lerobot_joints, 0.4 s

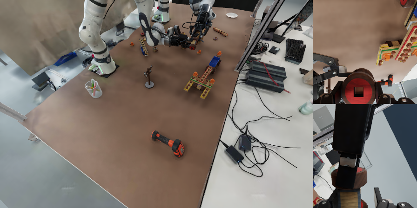R joints 34 32 15 -125 -135 89 96, 593 -159 227, 98 -4 20, -19 -47 86, 54. L joints -27 48 -24 -74 -36 152 -92, 601 -125 235, 9 -76 -64, 98 -4 18, 51. Camera 821 -1087 765, -29 48 -83, 87 49 -2
{"right_j1.pos": 33.5, "right_j2.pos": 32.4, "right_j3.pos": 14.8, "right_j4.pos": -125.4, "right_j5.pos": -134.9, "right_j6.pos": 88.9, "right_j7.pos": 96.0, "right_grip.pos": 61, "left_j1.pos": -27.5, "left_j2.pos": 48.3, "left_j3.pos": -24.1, "left_j4.pos": -74.0, "left_j5.pos": -36.4, "left_j6.pos": 151.6, "left_j7.pos": -92.2, "left_grip.pos": 58}

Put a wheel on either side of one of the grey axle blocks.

{"right_j1.pos": 32.2, "right_j2.pos": 34.1, "right_j3.pos": 15.3, "right_j4.pos": -123.6, "right_j5.pos": -136.2, "right_j6.pos": 89.5, "right_j7.pos": 95.8, "right_grip.pos": 61, "left_j1.pos": -27.5, "left_j2.pos": 48.3, "left_j3.pos": -24.1, "left_j4.pos": -74.1, "left_j5.pos": -36.4, "left_j6.pos": 151.6, "left_j7.pos": -92.1, "left_grip.pos": 12}
